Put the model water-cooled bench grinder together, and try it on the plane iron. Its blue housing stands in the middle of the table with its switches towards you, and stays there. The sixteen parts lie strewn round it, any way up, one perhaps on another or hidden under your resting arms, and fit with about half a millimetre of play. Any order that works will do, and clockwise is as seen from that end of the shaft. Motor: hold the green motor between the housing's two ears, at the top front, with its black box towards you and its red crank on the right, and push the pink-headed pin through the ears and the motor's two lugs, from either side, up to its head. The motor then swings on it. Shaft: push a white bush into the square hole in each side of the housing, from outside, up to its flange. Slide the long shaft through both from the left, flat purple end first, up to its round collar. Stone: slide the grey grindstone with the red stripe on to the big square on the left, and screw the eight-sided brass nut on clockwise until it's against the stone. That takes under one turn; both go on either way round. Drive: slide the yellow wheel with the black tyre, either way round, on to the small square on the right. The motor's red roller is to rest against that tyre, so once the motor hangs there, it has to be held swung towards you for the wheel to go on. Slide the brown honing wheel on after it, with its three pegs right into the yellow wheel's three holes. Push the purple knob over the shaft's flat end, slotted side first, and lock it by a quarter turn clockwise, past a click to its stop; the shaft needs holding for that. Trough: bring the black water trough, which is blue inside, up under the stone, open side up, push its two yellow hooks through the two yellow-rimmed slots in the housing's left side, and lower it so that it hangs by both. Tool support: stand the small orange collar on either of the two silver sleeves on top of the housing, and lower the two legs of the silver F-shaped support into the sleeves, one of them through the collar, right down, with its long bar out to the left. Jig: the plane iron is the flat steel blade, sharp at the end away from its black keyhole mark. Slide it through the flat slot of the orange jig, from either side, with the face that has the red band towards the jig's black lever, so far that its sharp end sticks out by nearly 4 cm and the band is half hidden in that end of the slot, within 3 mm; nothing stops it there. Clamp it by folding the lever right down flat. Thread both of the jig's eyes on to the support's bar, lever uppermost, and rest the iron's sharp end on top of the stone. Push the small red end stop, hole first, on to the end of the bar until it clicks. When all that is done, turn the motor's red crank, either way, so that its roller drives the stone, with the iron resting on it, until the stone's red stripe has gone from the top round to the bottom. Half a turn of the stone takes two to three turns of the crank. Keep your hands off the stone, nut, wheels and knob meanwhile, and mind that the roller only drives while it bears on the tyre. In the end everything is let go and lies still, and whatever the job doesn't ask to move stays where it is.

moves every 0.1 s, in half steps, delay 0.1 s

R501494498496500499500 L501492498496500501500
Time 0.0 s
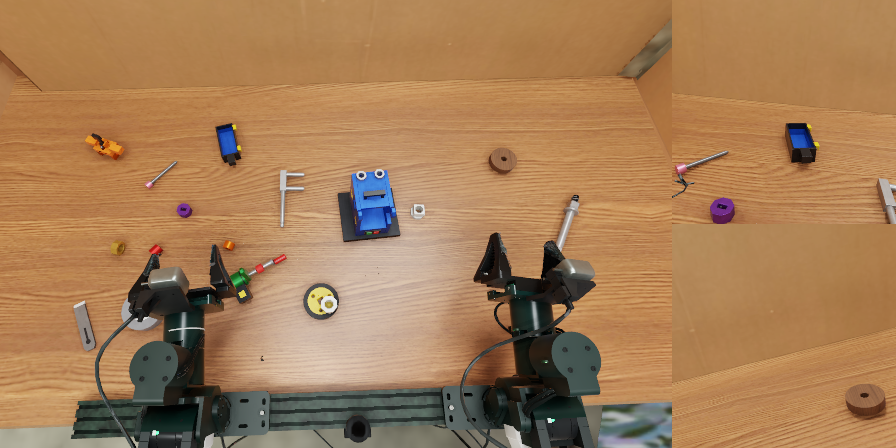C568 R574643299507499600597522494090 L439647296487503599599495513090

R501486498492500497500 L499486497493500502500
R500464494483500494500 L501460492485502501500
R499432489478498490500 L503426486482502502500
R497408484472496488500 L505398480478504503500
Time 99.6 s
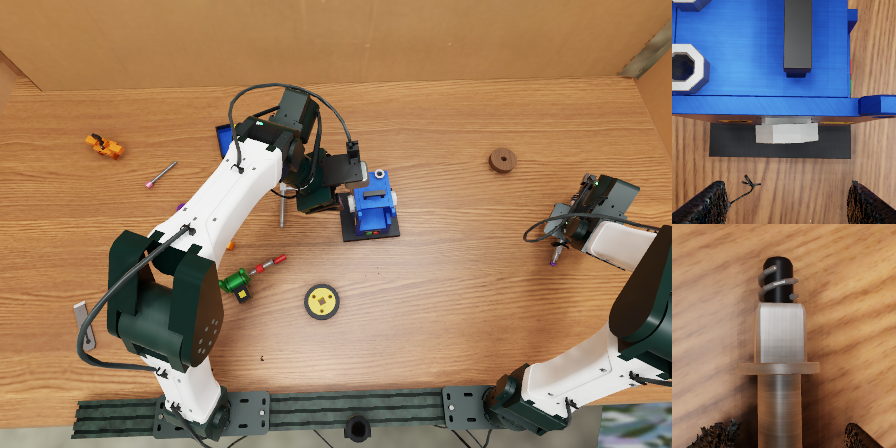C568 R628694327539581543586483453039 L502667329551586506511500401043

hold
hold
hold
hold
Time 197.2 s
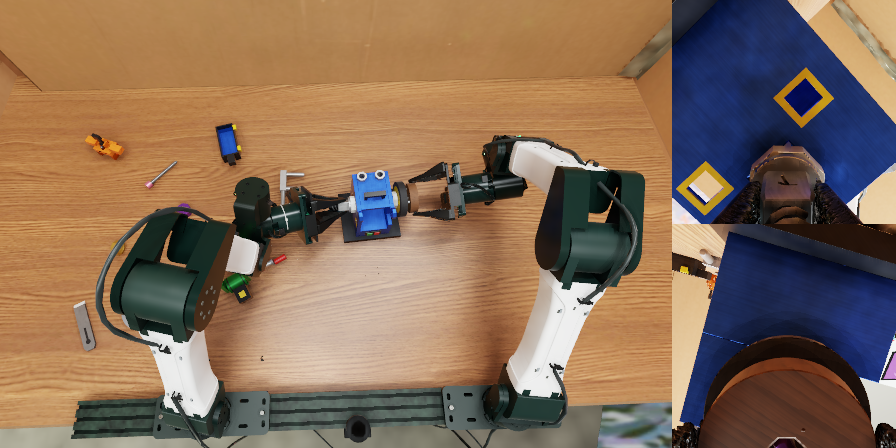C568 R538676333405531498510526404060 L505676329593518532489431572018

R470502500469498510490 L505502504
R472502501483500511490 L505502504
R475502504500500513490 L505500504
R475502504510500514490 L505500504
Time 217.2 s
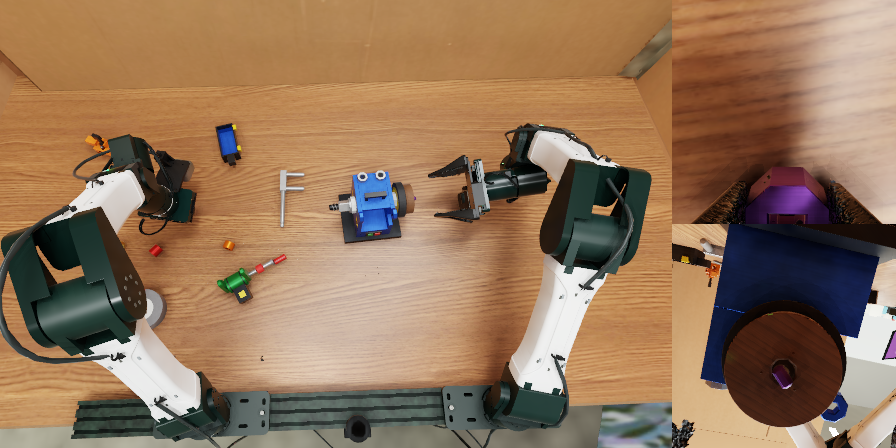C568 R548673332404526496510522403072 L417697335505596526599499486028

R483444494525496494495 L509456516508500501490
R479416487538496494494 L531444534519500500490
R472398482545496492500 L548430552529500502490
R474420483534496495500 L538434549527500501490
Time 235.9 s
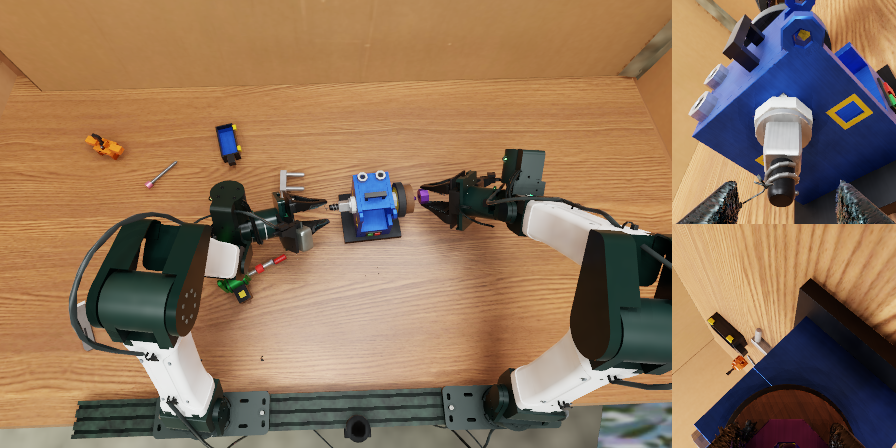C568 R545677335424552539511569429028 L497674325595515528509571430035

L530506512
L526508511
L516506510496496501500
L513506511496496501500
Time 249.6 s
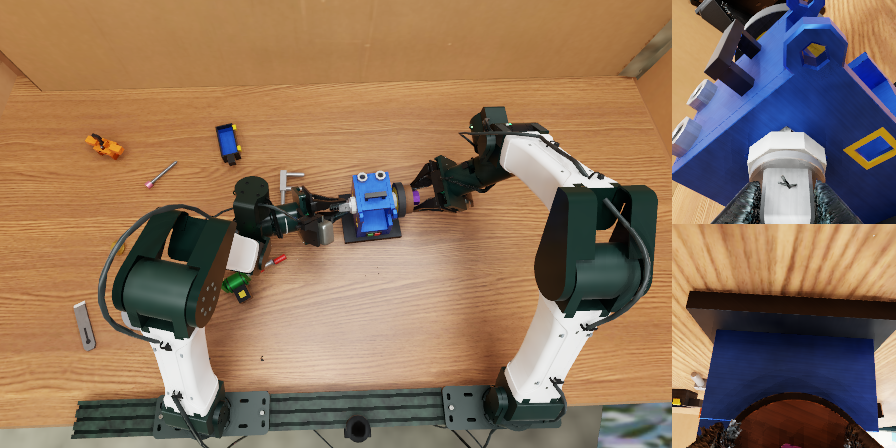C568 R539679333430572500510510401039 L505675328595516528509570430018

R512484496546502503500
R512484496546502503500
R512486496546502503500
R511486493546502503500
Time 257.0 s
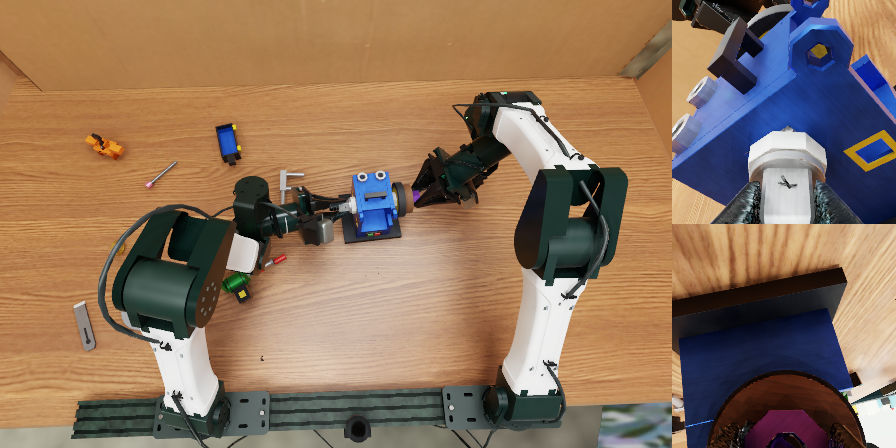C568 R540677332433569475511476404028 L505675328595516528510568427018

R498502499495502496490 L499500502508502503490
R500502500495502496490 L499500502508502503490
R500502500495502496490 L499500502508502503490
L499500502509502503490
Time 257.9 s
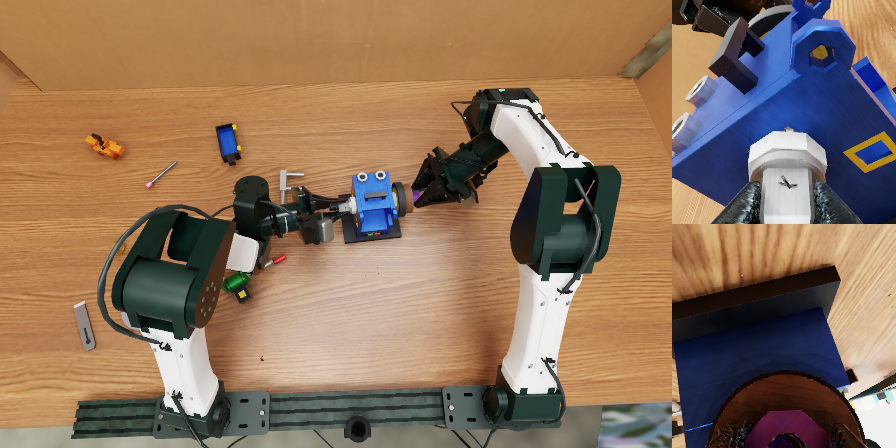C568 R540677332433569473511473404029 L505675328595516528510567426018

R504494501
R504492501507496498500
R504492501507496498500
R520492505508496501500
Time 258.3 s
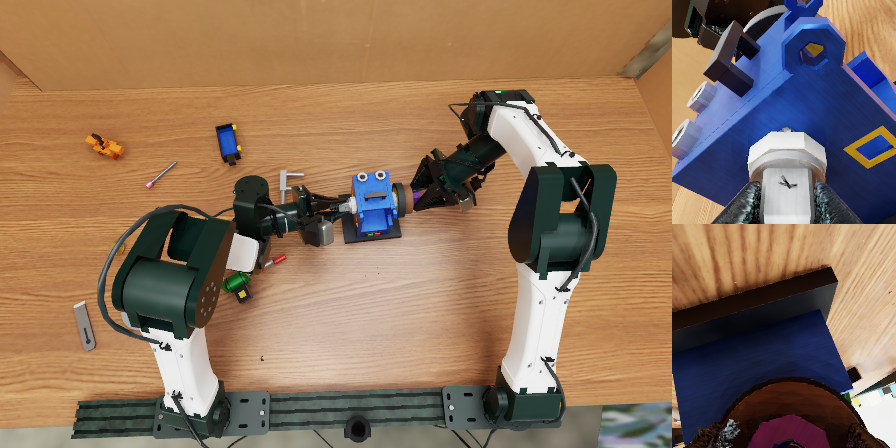C568 R539678332433568471509469405040 L505675328595516528508572431018

R534494505510496501500
R547494505508496501500
R554498504
R556502504
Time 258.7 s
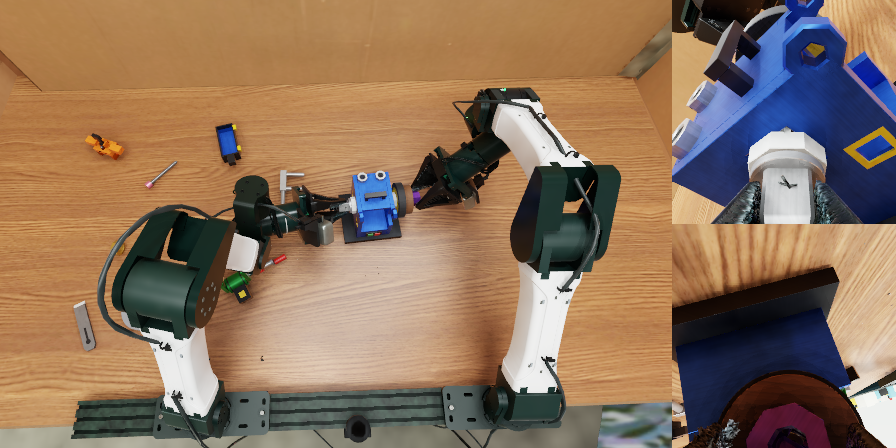C568 R542676333432568473510472405040 L505675328595516528508571430018

R540510499
R535514495
R533512497
R537512498
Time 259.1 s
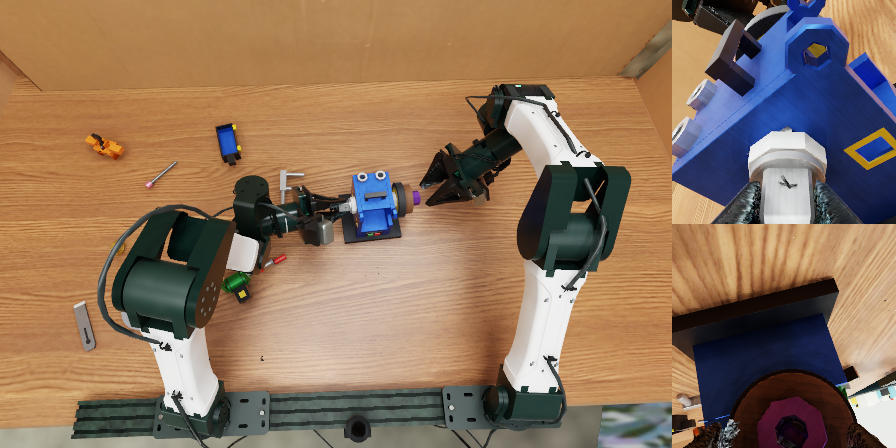C568 R546676334432568474510473404040 L505675328595516528509570429018

R539512497
R537512496
R537510496
R531512496
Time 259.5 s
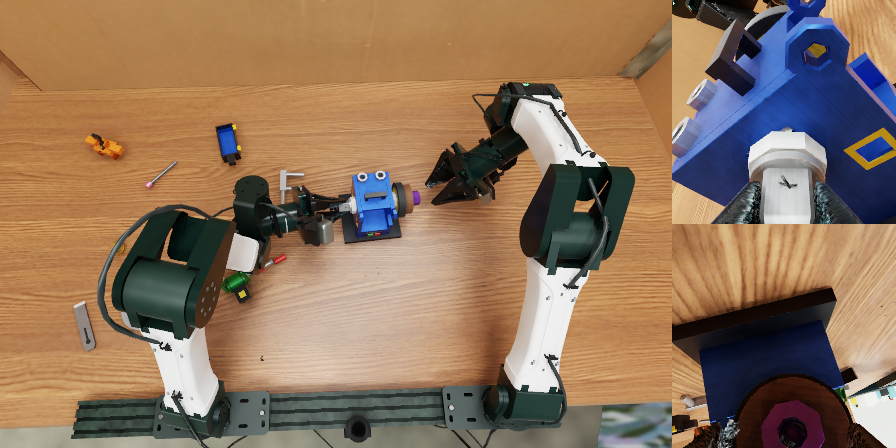C568 R549676334431568474510474404040 L505675328595516528509570429018

R525512494
R522512493
R520510492
R520510492
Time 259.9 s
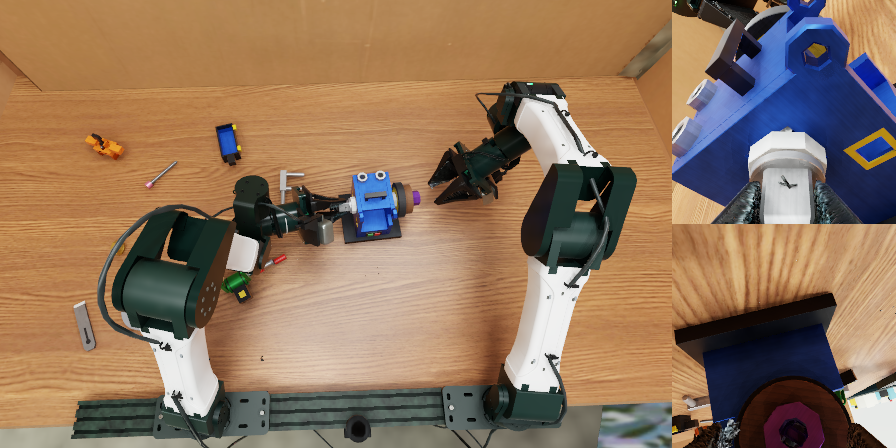C568 R550676335432568474511474404040 L505675328595516528509570429018

R520510492
R516510495
R510508495
R503504497
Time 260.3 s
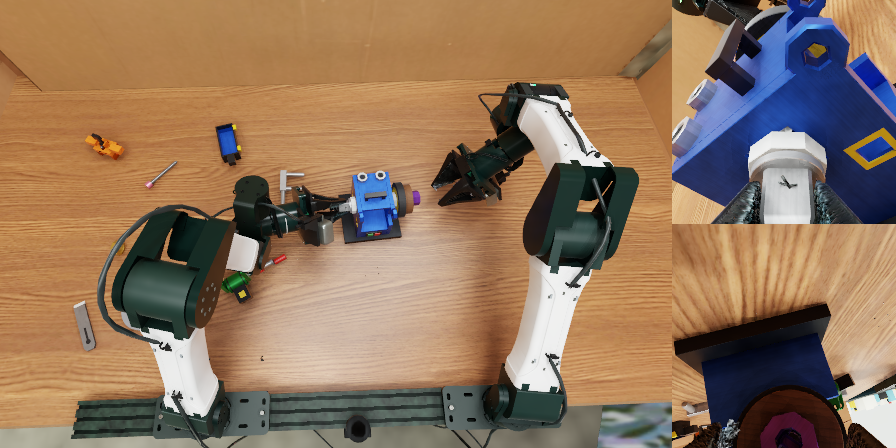C568 R552677334433569473511473404040 L505675328595516528509570429018

hold
hold
hold
L500500500500500500514
L500500500500500500514
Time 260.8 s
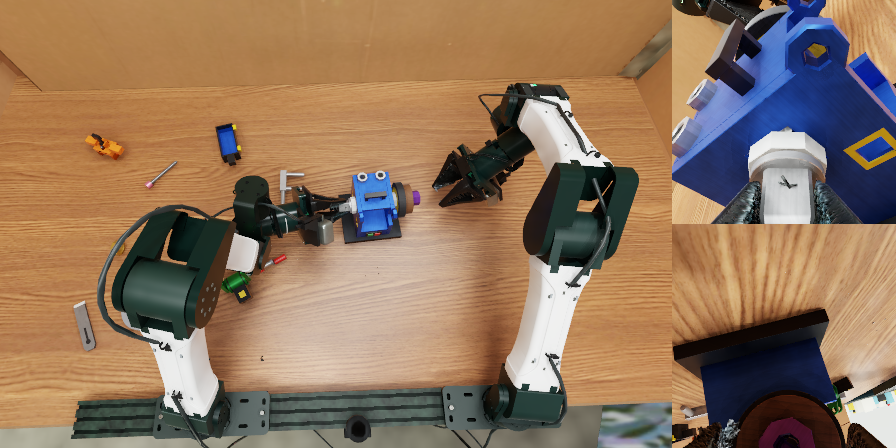C568 R552677334433569473511473404040 L505675328595516528509570429019

L500500500500500500512
L499494502
L499494504
L499494504
L485492501
L471490498
L463488491
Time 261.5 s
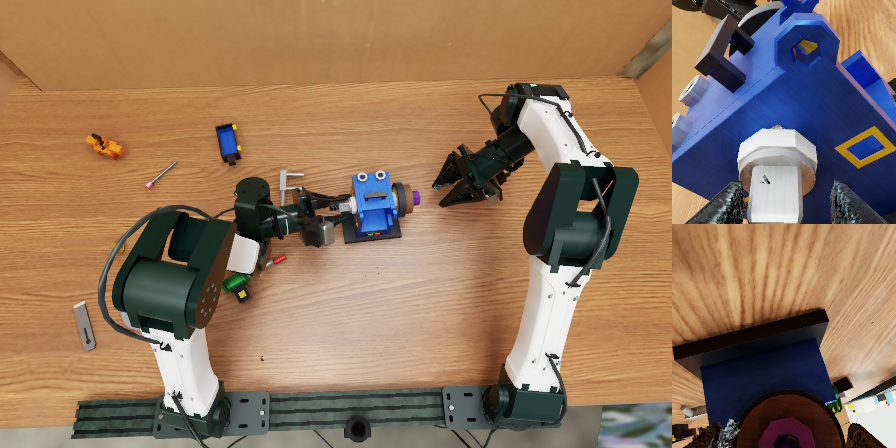C568 R552677334433569473511473404040 L505676328594518528509569428031

L457484489
L462480487505504498500
L476482490507504498500
L479484488507504498500
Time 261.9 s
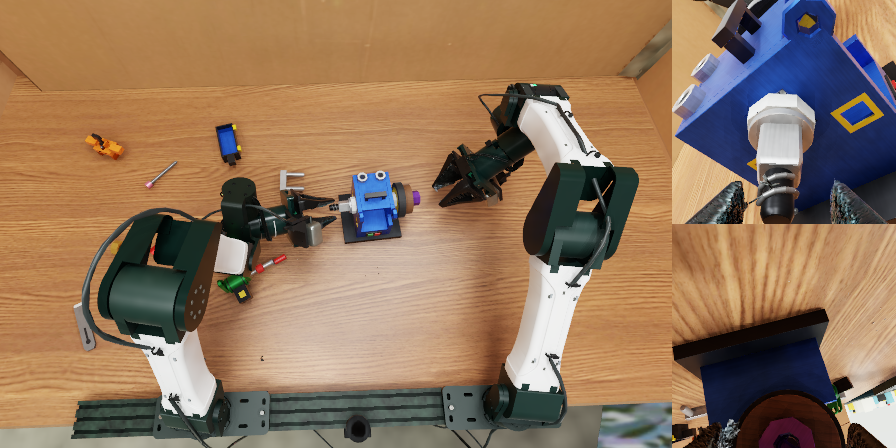C568 R552677334433569473511473404040 L499676327594518529510568427031

L480486489504504499500
L478486490504504499500
L478484490507504498500
L478486490507504498500
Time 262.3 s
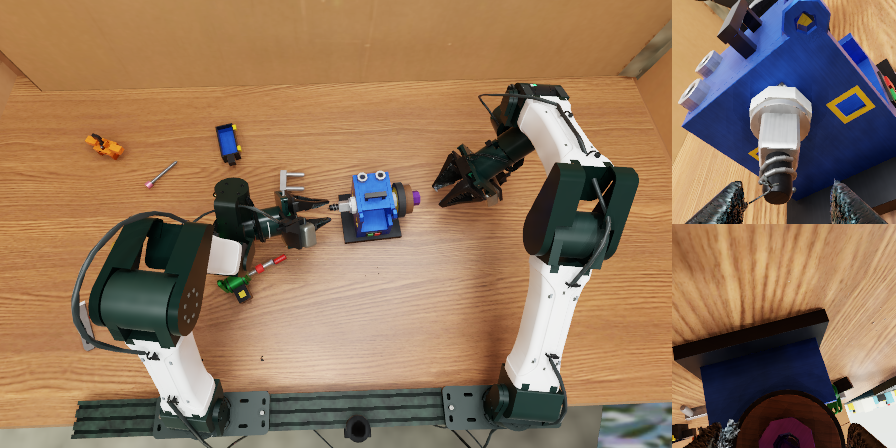C568 R552677334433569473511473404040 L497675326594518529510567427031

L479488488505504498500
L484486490507504498500
L490486492507504498500
L494488494504504499500
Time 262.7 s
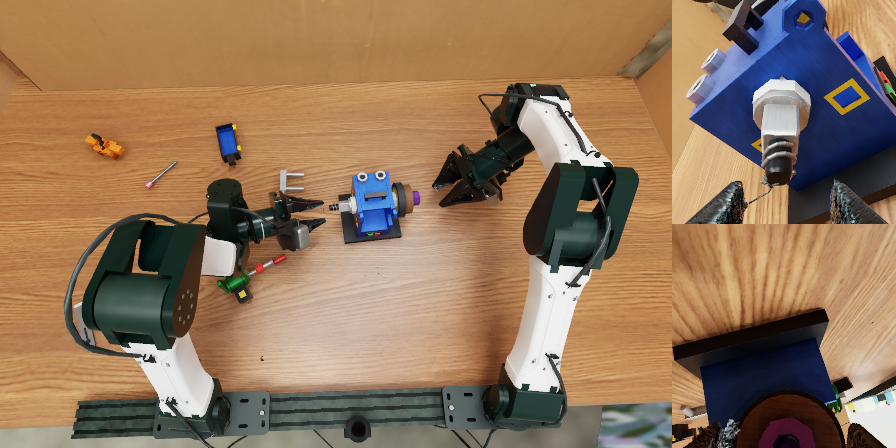C568 R552677334433569473511473404040 L494675325594518529510568427031

L493490496
L492488497506502500500
L494486498507502498500
L496490499
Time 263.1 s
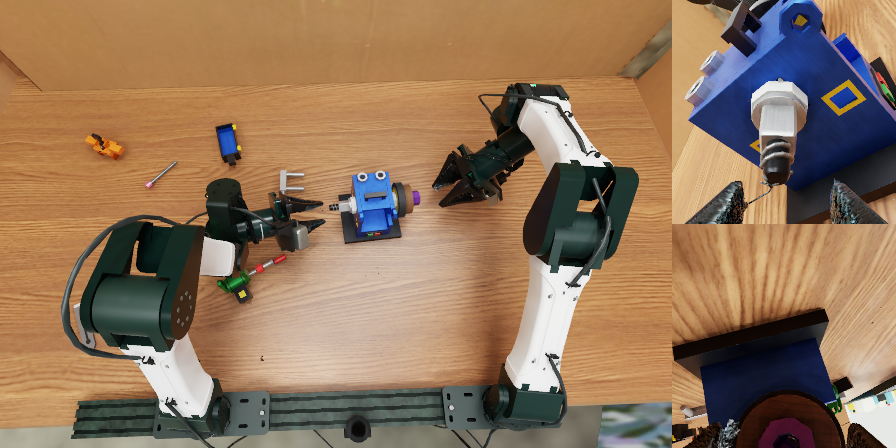C568 R552677334433569473511473404040 L494675325594518528509568427031

L497496497
hold
hold
hold
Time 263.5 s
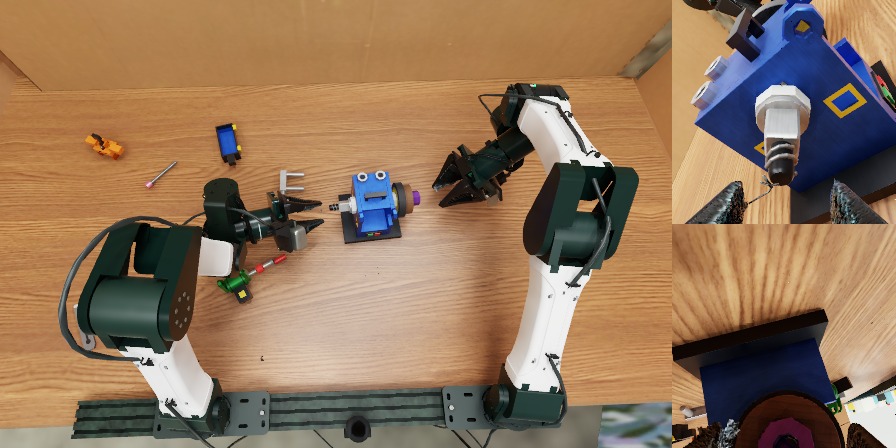C568 R552677334433569473511473404040 L494674324595517528509569428031

hold
hold
hold
L493494502499496502505
L486486504497494503505
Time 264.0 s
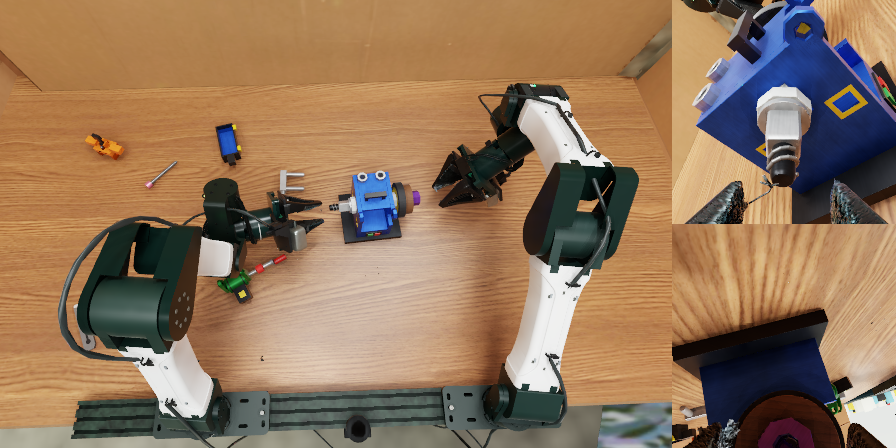C568 R552677334433569473511473404040 L494674324595516528509569428031

L466472501492486506507
L449464500489480507505
L433454492490474511507
L427452484487470514505
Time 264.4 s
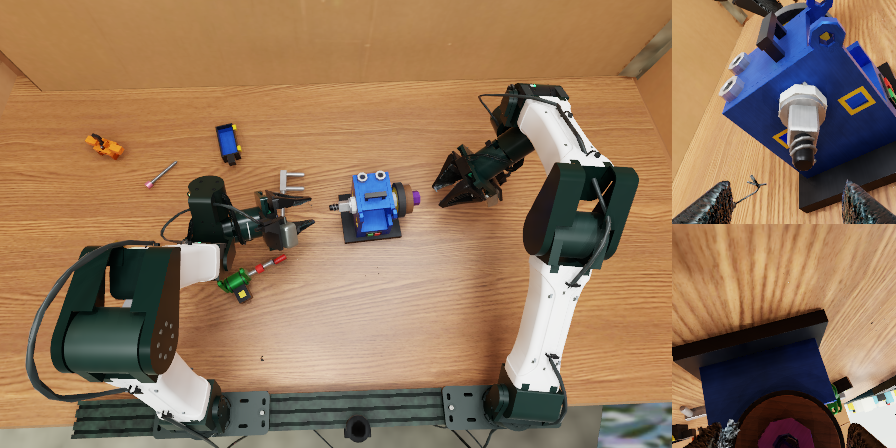C568 R552677334433569473511473404040 L489669323593519531512565425040

L429458472488470515508
L436464465490472516506
L452484473491478514500
L454492467488478515505
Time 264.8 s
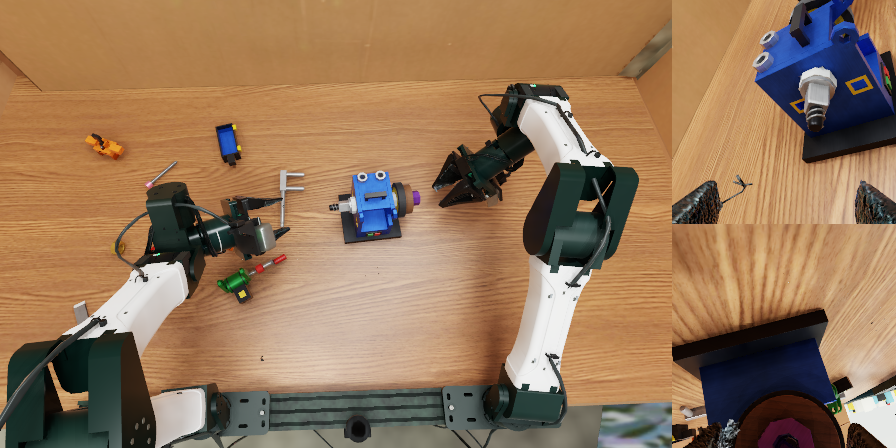C568 R552677334433569473511473404040 L476659317585529544521558421049

L450498455482476515505
L462500468487482513500
L463506479488480515505
L459524477475476517505
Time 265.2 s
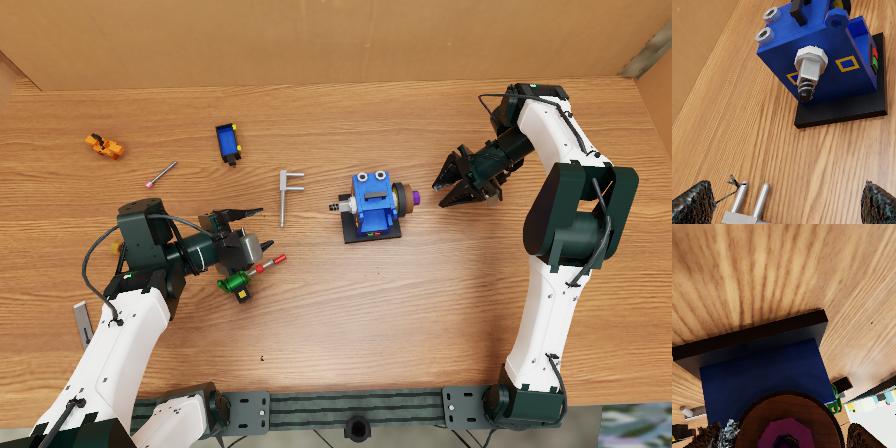C568 R552677334433569473511473404040 L470656310579536550526554420054

L450530485470470519507
L446532496471468524506
L440534503468466525508
L435528503467464527505
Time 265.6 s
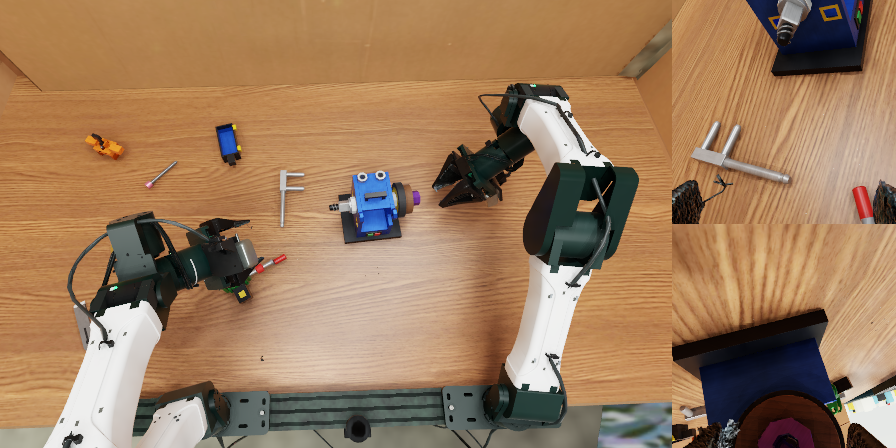C568 R552677334433569473511473404040 L463661305568552552534541415064

L432518502469464528507
L431516497467464527505
L429514490467464529507
L429514486467464529505
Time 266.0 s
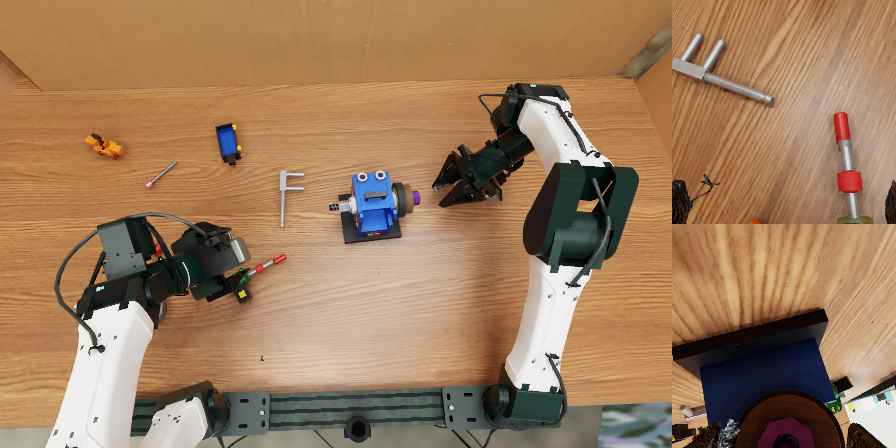C568 R552677334433569473511473404040 L455666302552569550544529415073

L427510477466464531508
L427508473466464531506
L427504466466466533507
L426500462466466533505
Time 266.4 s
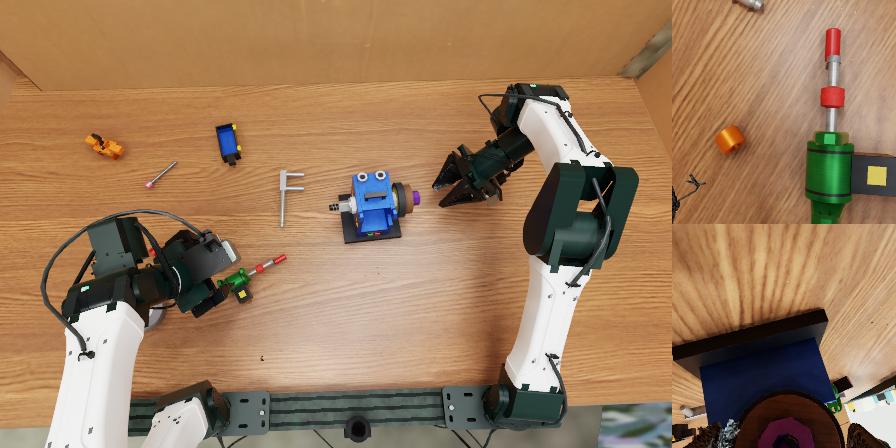C568 R552677334433569473511473404040 L446669295535584542554518418083

L426496456466466533505
L426492451467468535500
L424490451467470535500
L421488452464470536500
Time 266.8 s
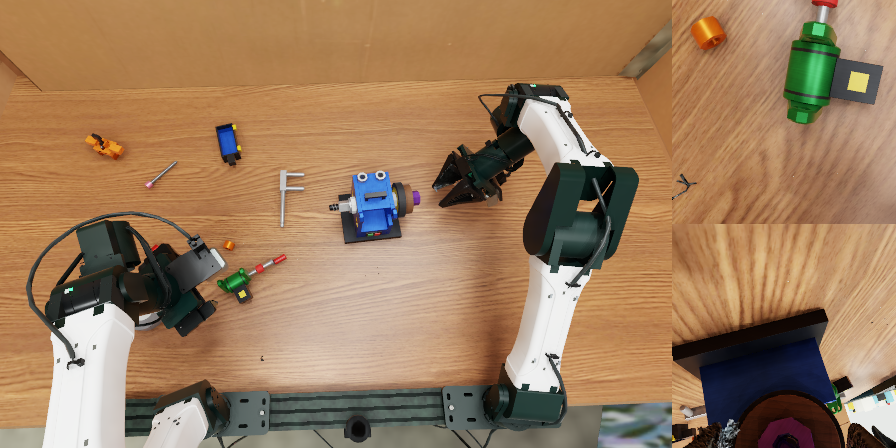C568 R552677334433569473511473404040 L438670286518594528564511424089

L414498468462472536500
L407510483460474535500
L404528497458476530500
L408534504461480527500
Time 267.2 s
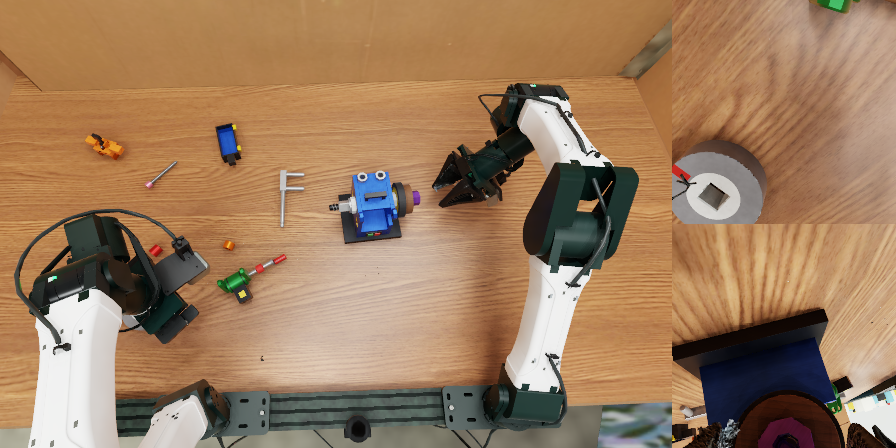C568 R552677334433569473511473404040 L426671281501599511572507431089

L416532509466484524500
L439516511478490520500
L448514510482492517500
L450514510484494516500
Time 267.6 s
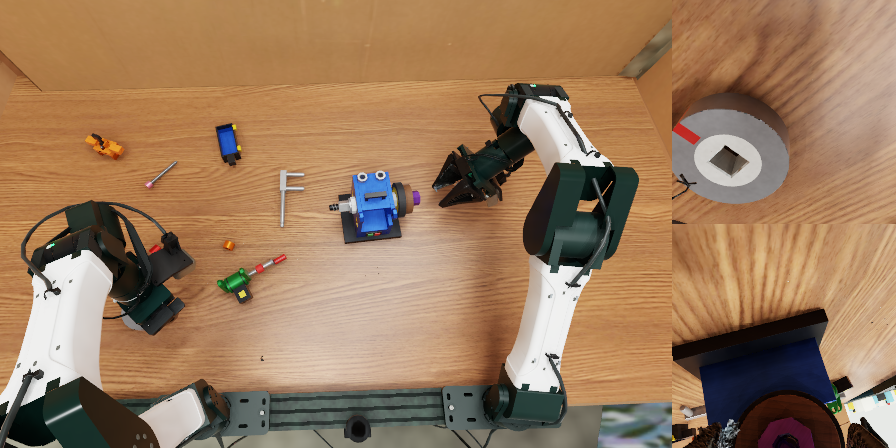C568 R552677334433569473511473404040 L417677281493600494576501435089

L452518511483494513500
L457516508485494514500
L461512510487494513500
L465510509490496511500
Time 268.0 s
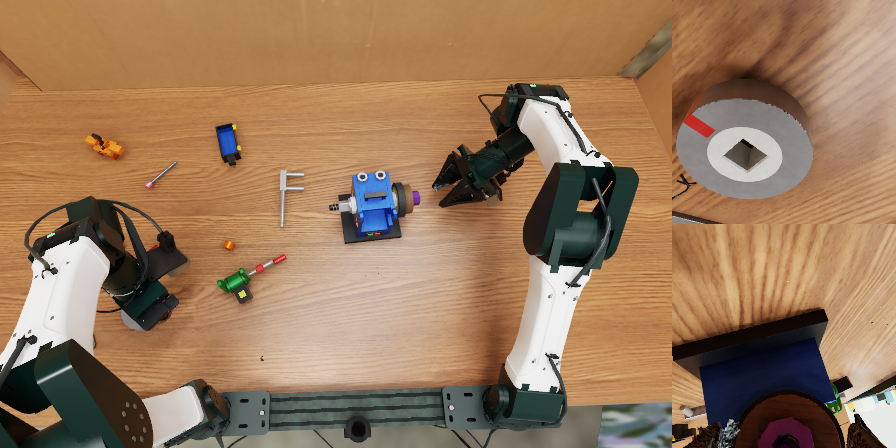C568 R552677334433569473511473404040 L413680281490599487577500436089

L466508507490496511500
L468508508490496509500
L468510508490496509500
L471508509490496509500
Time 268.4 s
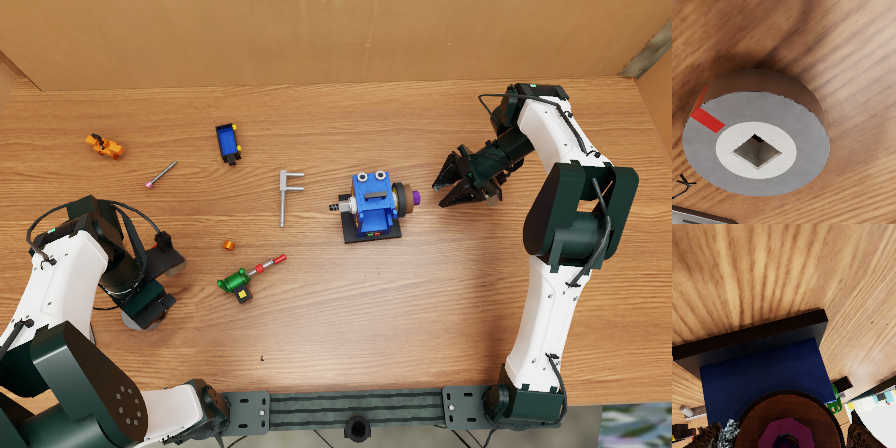C568 R552677334433569473511473404040 L410682281488598484578499437089

L476504509493498508500
L480502508494498506500
L482500509496498507500
L482500509496498507500
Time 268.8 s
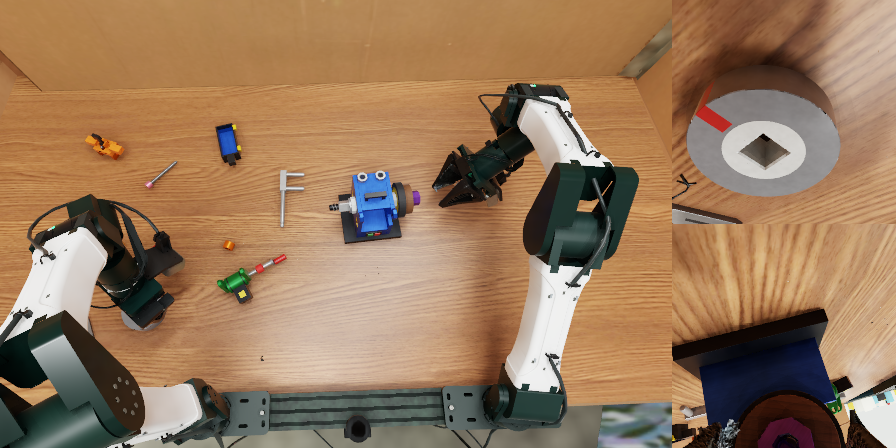C568 R552677334433569473511473404040 L409683281487597482578499438089

L483500507496498507500
L488500504496498505500
L493500502
L497500501
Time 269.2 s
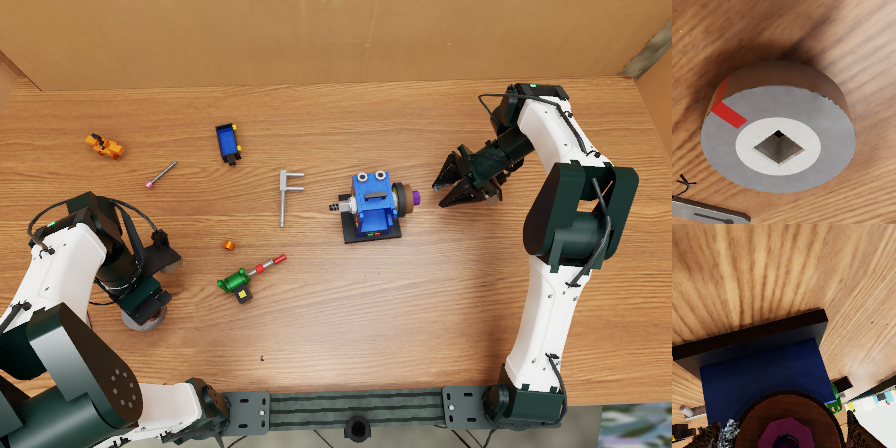C568 R552677334433569473511473404040 L407683282485597480579500438089

hold
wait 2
L498510499
L496518499
L495526496
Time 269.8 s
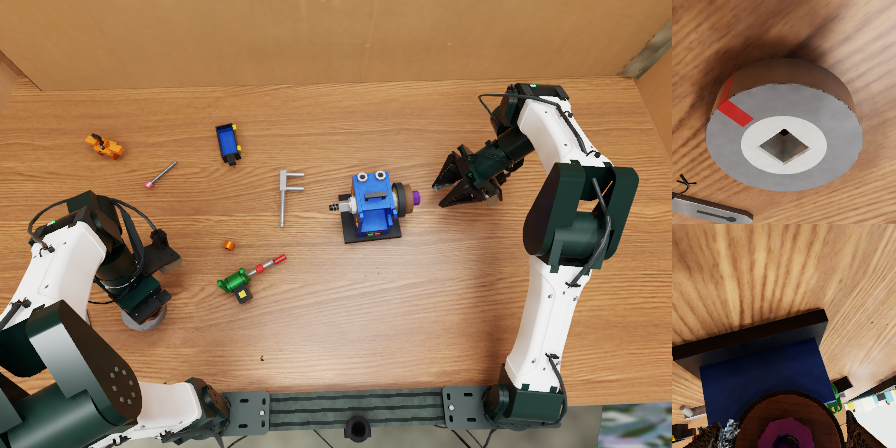C568 R552677334433569473511473404040 L406684283484597480579501439089

L498530489498504499500
L500534481
L505534474493504496500
L505534474493504496500
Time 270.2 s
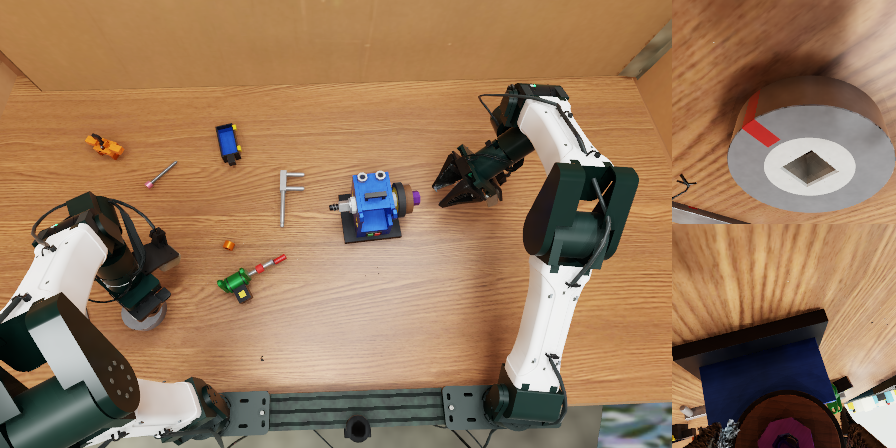C568 R552677334433569473511473404040 L404687284482597483579504439089

L507534475493502496500
L507534475493502496500
L507532475493502496500
L508526475493504496500
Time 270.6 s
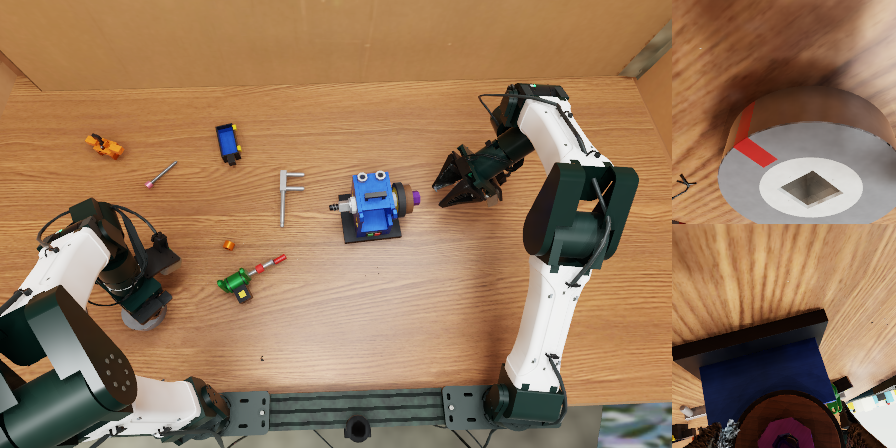C568 R552677334433569473511473404040 L404690284483597483579503439089

L508524475493504496500
L506526477495504496500
L506532477495502496500
L505536474493502496500
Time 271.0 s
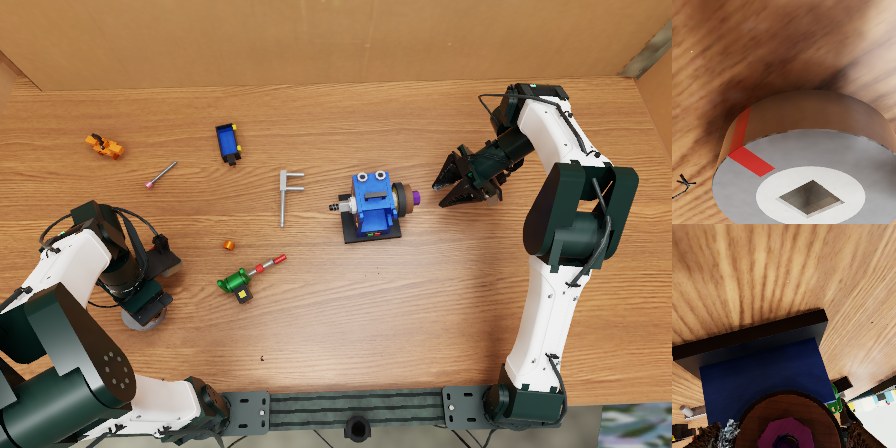C568 R552677334433569473511473404040 L404691283483597483579503439089

L505536472493502496500
L505536472493500496500
L505536472492500497500
L505536472492500497500
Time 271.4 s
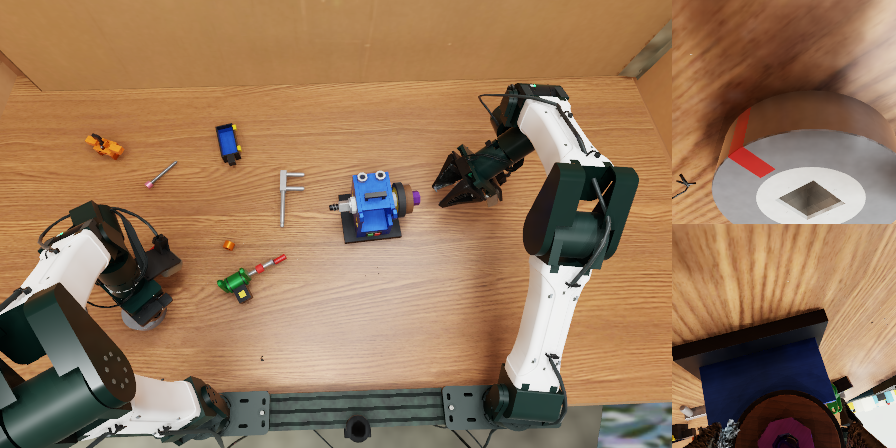C568 R552677334433569473511473404040 L404691283483597483578503438089

L505536472492500497500
L505536472492500497500
L505536472492500497500
L505534472492500497500
L505536472492498497500
L505536472492498497500
L505536472492498497500
L505536472492500497500
L505534472492500497500
L505536472492500497500
L500500500500500500500
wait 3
L504490499
L511480498496502499500
L514470496
L515462494496500501500
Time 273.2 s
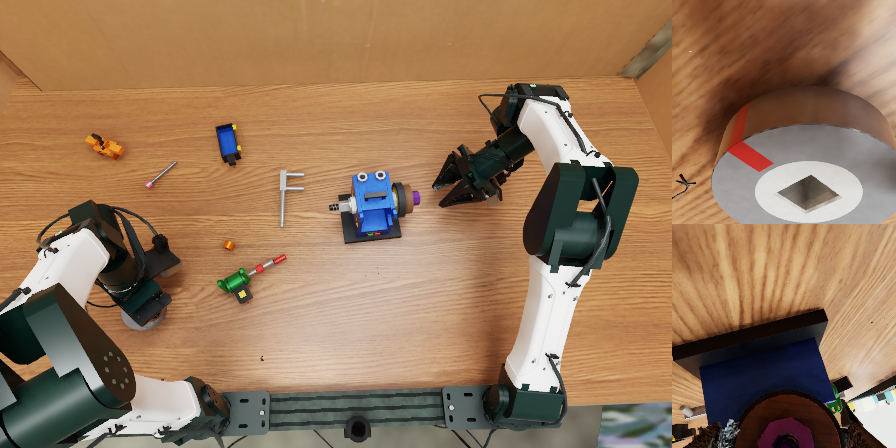C568 R552677334433569473511473404040 L404690283484597482578501438089

L513468500
L507476504
L504482506505502504500
L504484501
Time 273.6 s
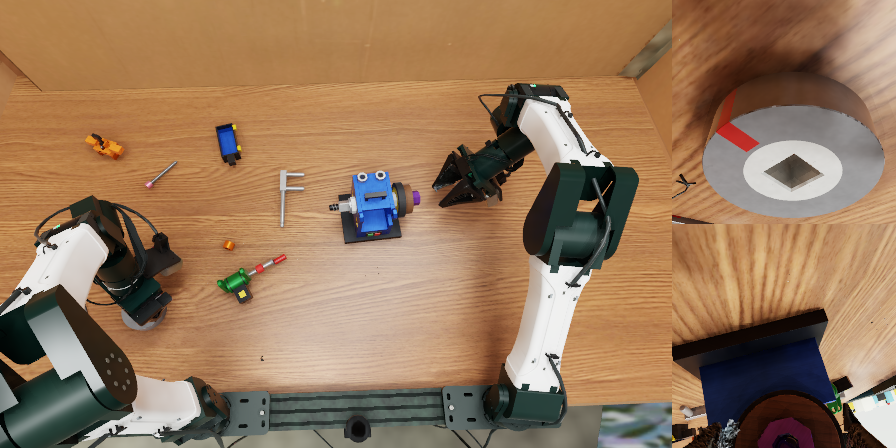C568 R552677334433569473511473404040 L405688282484597479579499438089

L506484502
L506486502
L504490499
L503496497
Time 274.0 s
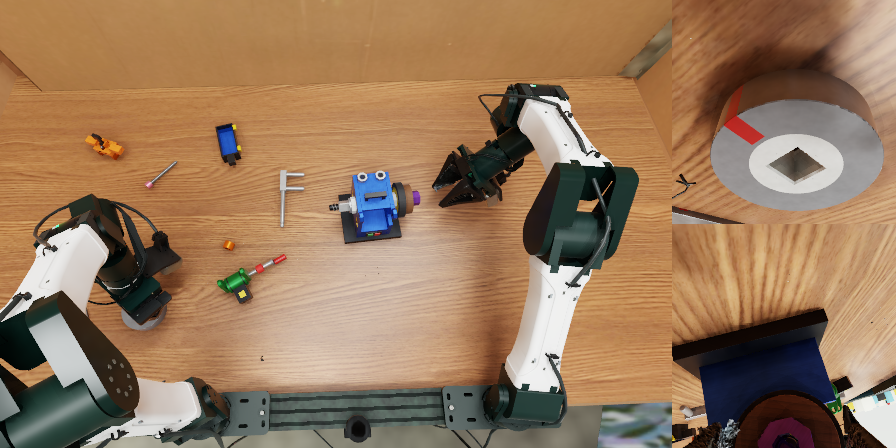C568 R552677334433569473511473404040 L405687283483597481578501438089

L503498497
L503500497
hold
hold
